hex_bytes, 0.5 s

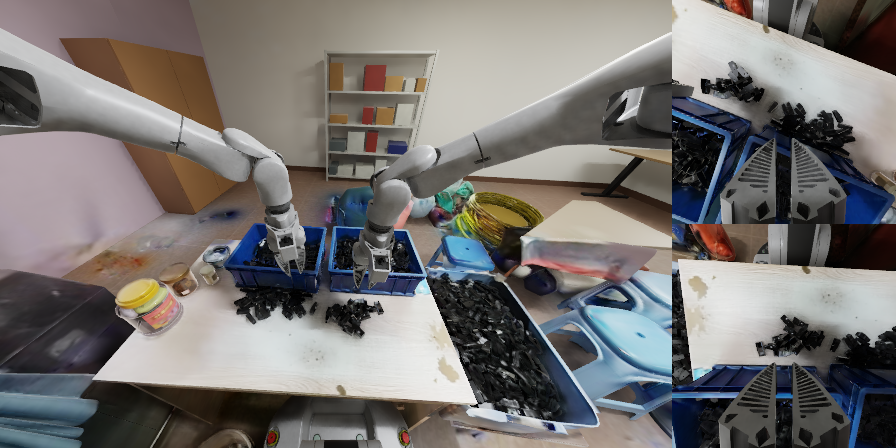R 96 500 370, -4 100 7, -100 -5 2, 26. L -128 479 405, 3 100 4, -95 4 -32, 25. Base. Camera 643, 1 59 81, 100 -1 0

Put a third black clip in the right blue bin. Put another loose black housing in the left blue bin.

8F181188F80E82A5DEC628787A08377FB8088F7C8B800800800
